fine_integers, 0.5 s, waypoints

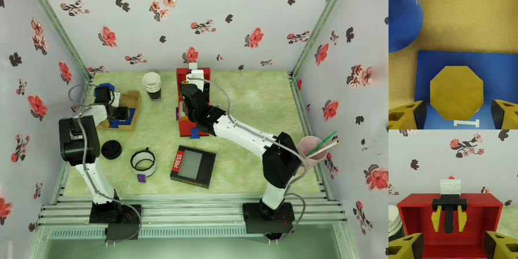R 437 -19 300, 97 2 -24, 2 -100 2, 52. L 470 354 43, 51 -1 -86, -1 -100 0, 58. Camera -158 -15 985, 49 0 -87, -1 -100 -1
43709,-1911,29968,24685,436,19393,5181,46971,35411,4304,30208,-196,8331,5818

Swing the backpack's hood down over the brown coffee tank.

46537,-1129,29571,24541,321,19724,5234,47089,35496,9103,30033,-232,9199,5768
